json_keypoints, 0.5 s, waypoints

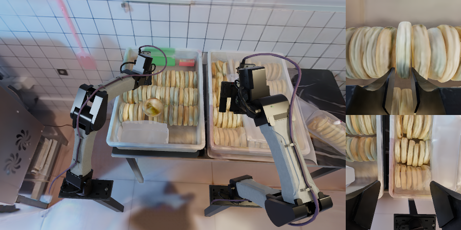R 261 -257 298, 70 0 -72, 0 -100 1, 83. L 545 119 78, 76 2 -65, 0 -100 -4, 26. Camera -159 -44 922, 51 1 -86, 4 -100 2
{"right": {"points": [177.7, -257.2, 384.5, 261.2, -206.0, 298.1, 261.6, -308.7, 298.7]}, "left": {"points": [453.6, 115.7, 155.1, 545.2, 95.5, 76.8, 545.1, 141.9, 78.5]}}

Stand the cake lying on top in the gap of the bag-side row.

{"right": {"points": [177.8, -257.4, 384.5, 261.0, -205.4, 298.1, 261.6, -309.2, 298.6]}, "left": {"points": [415.0, 108.7, 244.3, 511.4, 89.3, 171.8, 512.8, 135.5, 176.2]}}
